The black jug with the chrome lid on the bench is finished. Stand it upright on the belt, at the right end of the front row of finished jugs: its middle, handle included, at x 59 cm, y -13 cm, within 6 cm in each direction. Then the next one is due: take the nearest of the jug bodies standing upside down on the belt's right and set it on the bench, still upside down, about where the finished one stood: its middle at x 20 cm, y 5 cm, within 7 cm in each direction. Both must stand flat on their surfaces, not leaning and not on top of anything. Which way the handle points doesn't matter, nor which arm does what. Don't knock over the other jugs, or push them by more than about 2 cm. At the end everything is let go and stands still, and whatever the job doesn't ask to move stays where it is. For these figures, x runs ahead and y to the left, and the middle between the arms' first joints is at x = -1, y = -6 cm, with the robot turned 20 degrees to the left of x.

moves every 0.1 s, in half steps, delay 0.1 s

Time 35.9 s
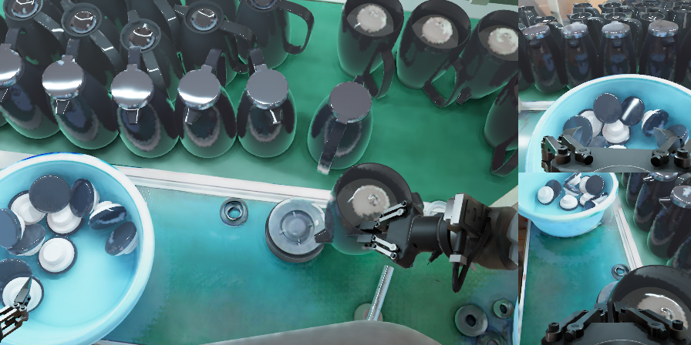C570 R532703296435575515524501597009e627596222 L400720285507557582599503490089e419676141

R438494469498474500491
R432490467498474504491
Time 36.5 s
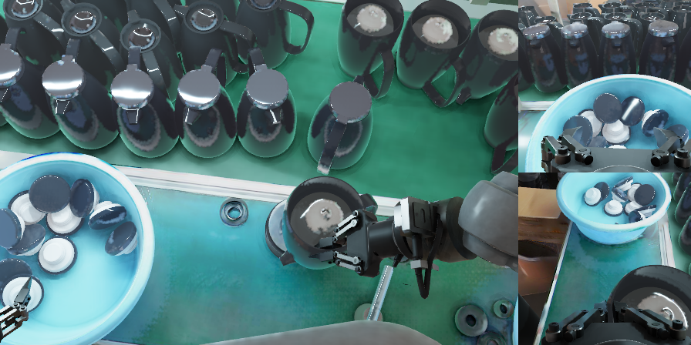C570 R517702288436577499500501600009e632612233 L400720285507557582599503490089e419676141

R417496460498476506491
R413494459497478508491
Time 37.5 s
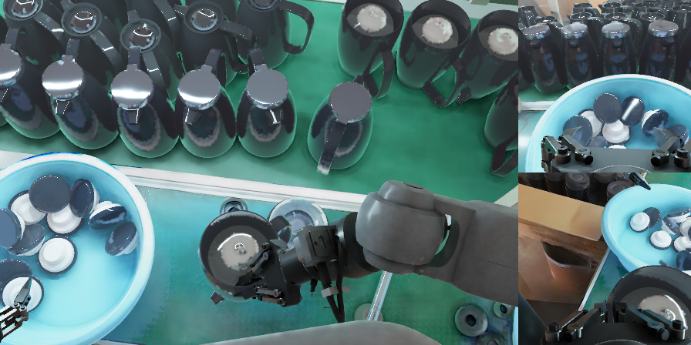C570 R486705273436575483475501597009e624644265 L400720285507557582599503490089e419676141

R449536452498488500491
R457550459498490500491
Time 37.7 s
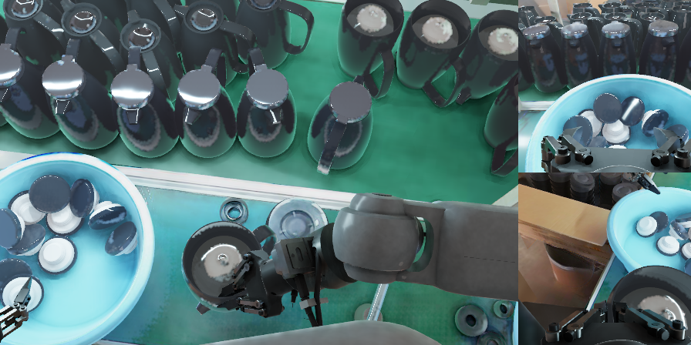C570 R481708270437575481472500596009e620644273 L400720285507557582599503490089e419676141

R469548464496492500491
R480554466494496500491e474508532
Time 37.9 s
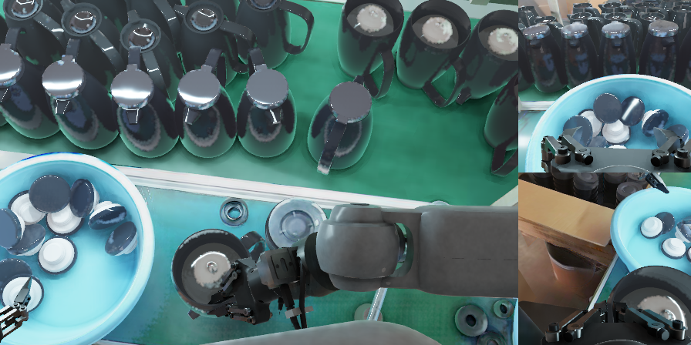C570 R478713268438576480470500595010e617646277 L400720285507557582599503490089e419676141

R490566473e480502525
R497570480
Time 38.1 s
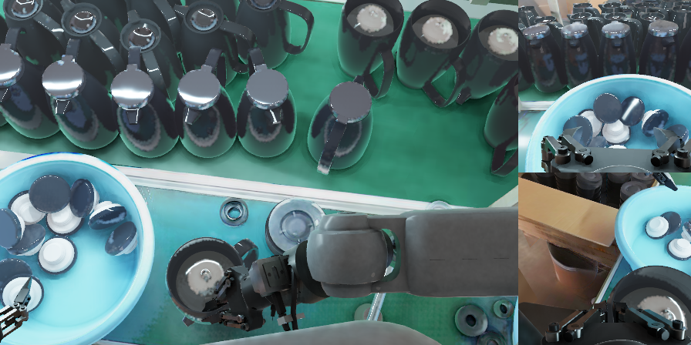C570 R477719267437575480470500595010e615647279 L400720285507557582599503490089e419676141

R497564480
R497552482
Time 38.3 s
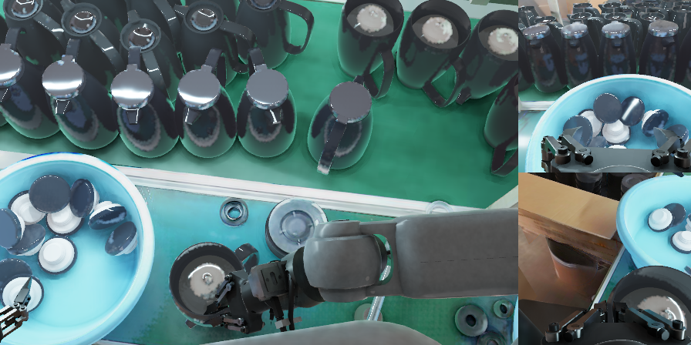C570 R476725267437575480470500595010e613648280 L400720285507557582599503490089e419676141

R499544480e487500515
R499530484e487492517
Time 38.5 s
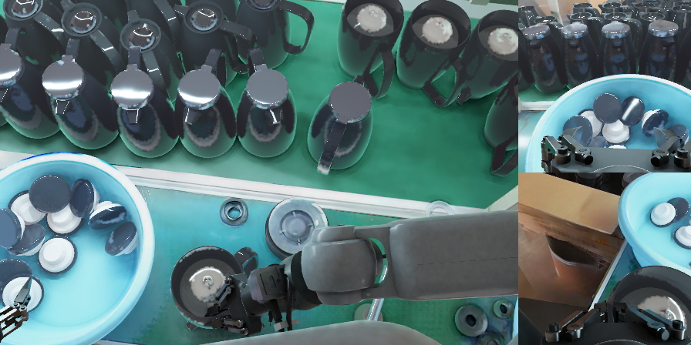C570 R476729266437575480470501595010e612648282 L400720285507557582599503490089e419676141

R501522488
R502518494498500498517
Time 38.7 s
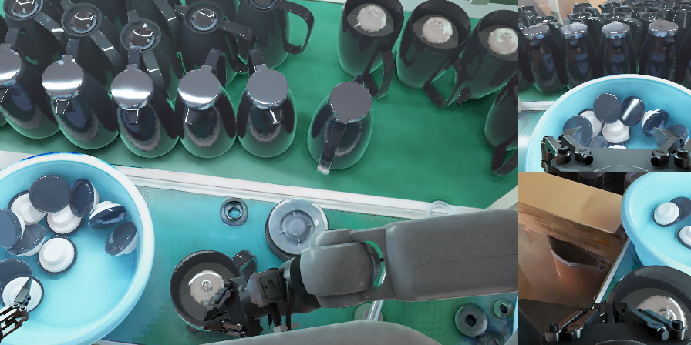C570 R476730264437575479469501595010e611648283 L400720285507557582599503490089e419676141

R504516496498500498517
R506514496498500498514
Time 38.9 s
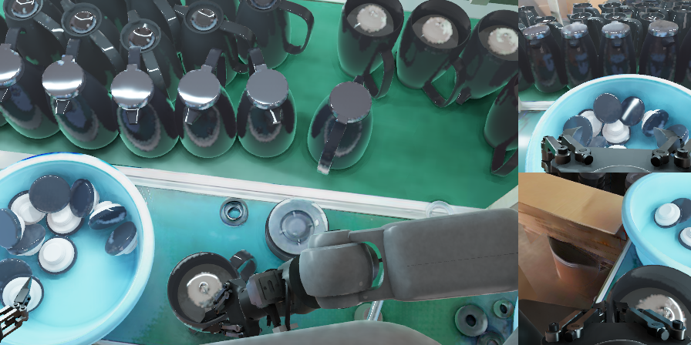C570 R475731265437574479469500595021e611648283 L400720285507557582599503490089e419676141

R506512494496502498505
R506512494
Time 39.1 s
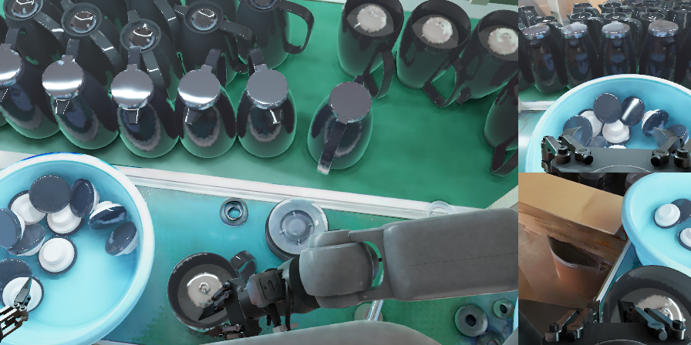C570 R475731265436574479468500595025e611648283 L400720285507557582599503490089e419676141

R506512494
R506510498
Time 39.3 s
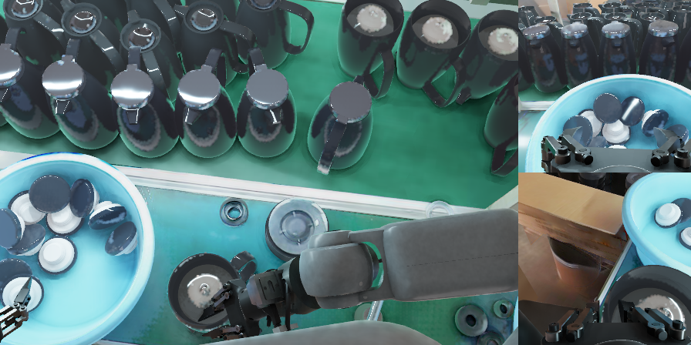C570 R475731264437574478469501595025e611648283 L400720285507557582599503490089e419676141

R516494505
R527480508
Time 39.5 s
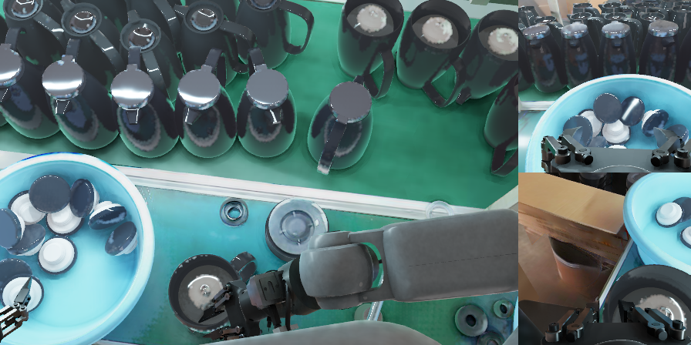C570 R476731264437574478469502595025e612647282 L400720285507557582599503490089e419676141

R541458515
R549444518e546440451
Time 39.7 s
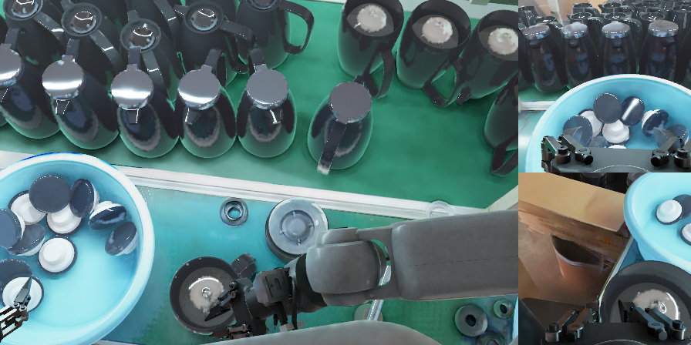C570 R480728265438575478469502595026e616644279 L400720285507557582599503490089e419676141

R551436520e549438439
R555438518
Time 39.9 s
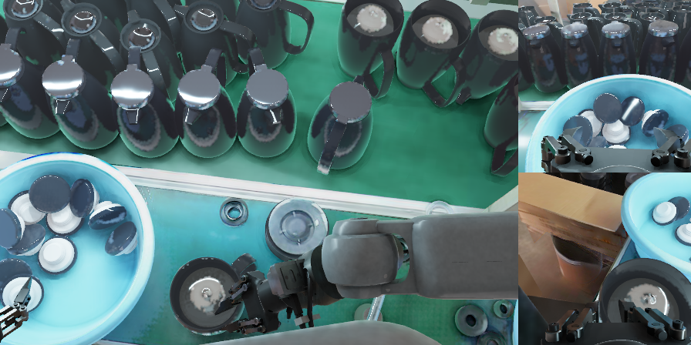C570 R486722267438575478469502595026e620638273 L400720285507557582599503490089e419676141

R547446518502500500527
R541452517502502500527
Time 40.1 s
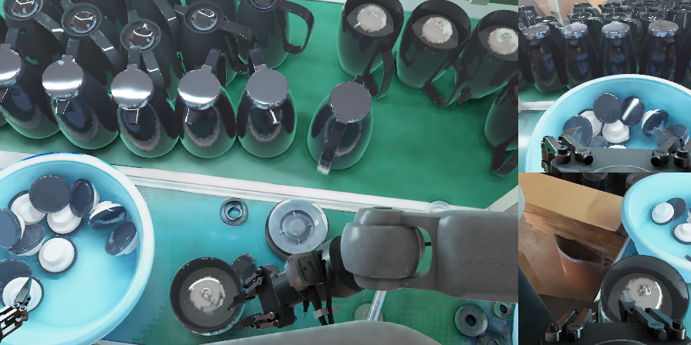C570 R491717268438575478469502595033e624635267 L400720285507557582599503490089e419676141

R521470510500502502519
R506486502500500502505
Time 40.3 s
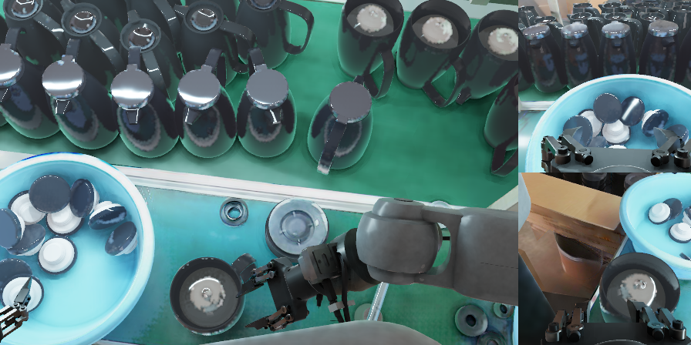C570 R494713270438575479470501595051e626633263 L400720285507557582599503490089e419676141

R498496494
R498498494
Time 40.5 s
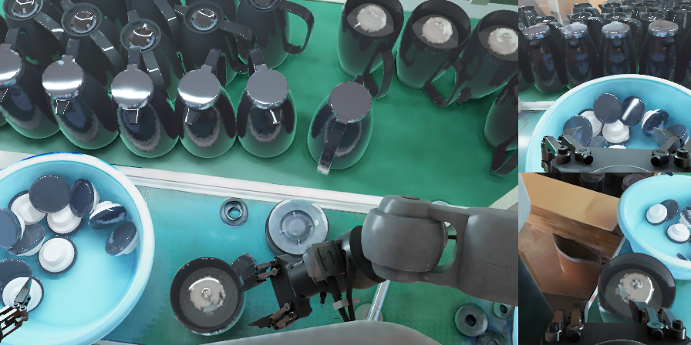C570 R494713270438575479469501595052e627633261 L400720285507557582599503490089e419676141

R498498494
R498498494
R498498496
R498500496
hold
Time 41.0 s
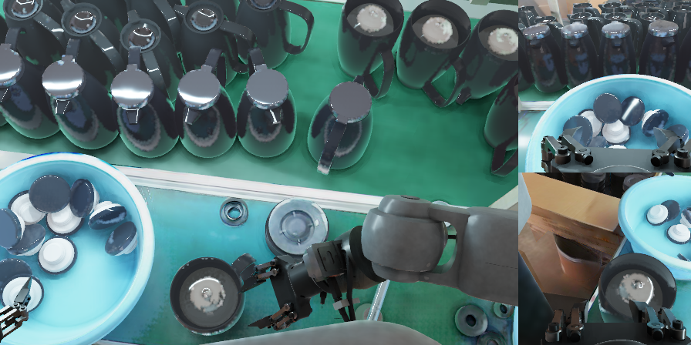C570 R494713270438575478469502595052e627633262 L400720285507557582599503490089e419676141

hold
hold
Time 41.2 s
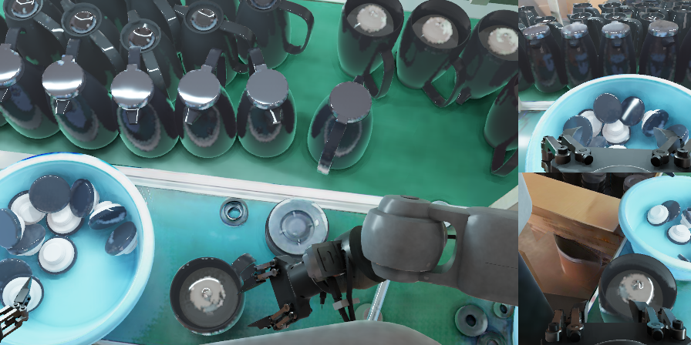C570 R493713270438575478469502595052e627633262 L400720285507557582599503490089e419676141

hold
hold
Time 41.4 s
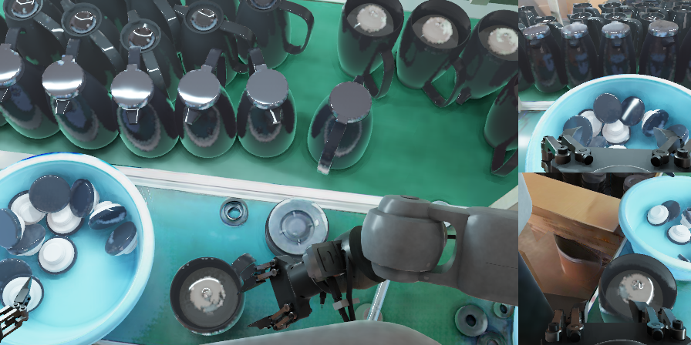C570 R493713270438575478469502595052e627633262 L400720285507557582599503490089e419676141

hold
hold
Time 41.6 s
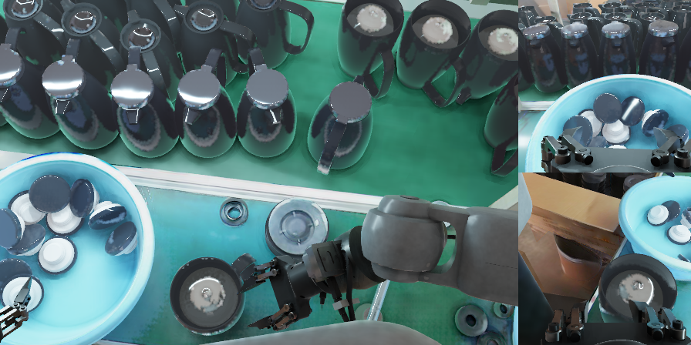C570 R493713270438575478469502595052e627633262 L400720285507557582599503490089e419676141

hold
hold
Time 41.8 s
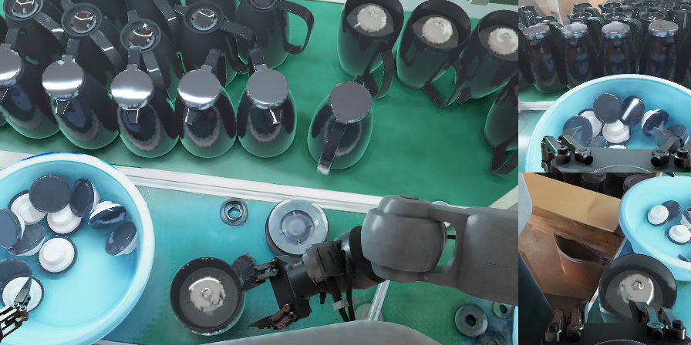C570 R493713270438575478469502595052e627633262 L400720285507557582599503490089e419676141

hold
hold
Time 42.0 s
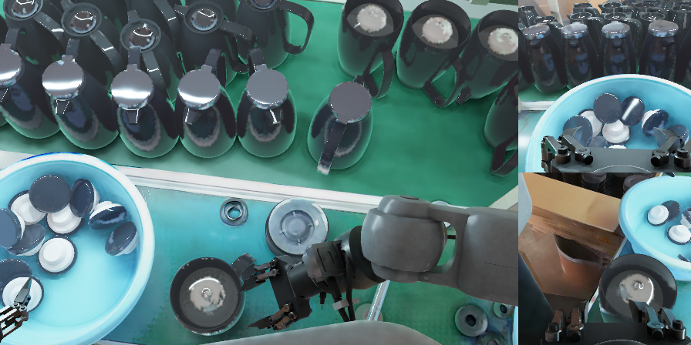C570 R493713270438575478469502595052e627633262 L400720285507557582599503490089e419676141

hold
hold
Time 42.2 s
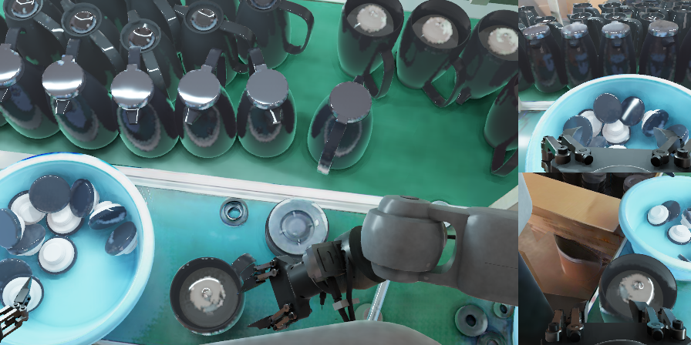C570 R493713270438575478469502595052e627633262 L400720285507557582599503490089e419676141

done
